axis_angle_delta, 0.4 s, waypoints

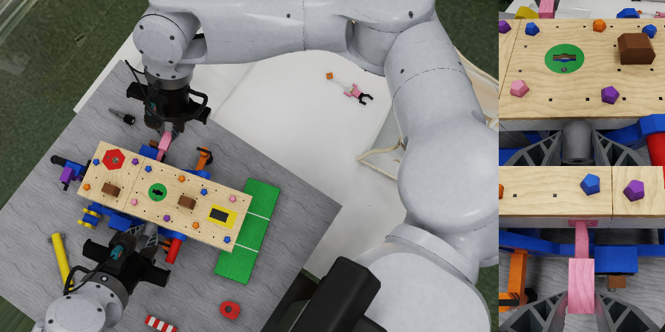R 409 -141 229, -11 40 -91, 97 24 -1, 16. L 334 17 231, 17 -69 -70, -97 -24 0, 20. Camera 124 22 1240, 13 -19 -97, -83 -56 0

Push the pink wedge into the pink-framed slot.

right position: -0.3 1.1 0.0; rotation: 0.91 -0.04 -0.41 0.1; gripper: 0.0
left position: 0.0 0.0 0.0; rotation: 0.05 1.00 0.04 0.3; gripper: 0.0
